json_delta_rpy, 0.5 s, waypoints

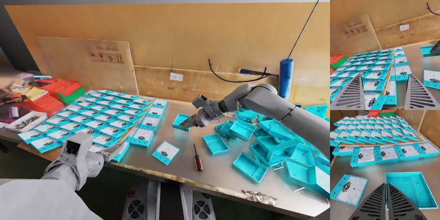R 305 -65 82, 28 64 -71, 92 -39 1, 3. L 109 246 195, 93 -4 -38, -15 -95 -27, 119. Base. Camera -234 26 578, 81 0 -59, 0 -100 0

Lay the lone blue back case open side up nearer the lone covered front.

{"right": {"position": {"x": -10.9, "y": 61.5, "z": 0.6}, "rotation": {"roll": 0.4, "pitch": -0.4, "yaw": -2.8}, "grip": 0.00}, "base": {"forward": 0.0, "left": 0.1, "turn_left": 0.0}}
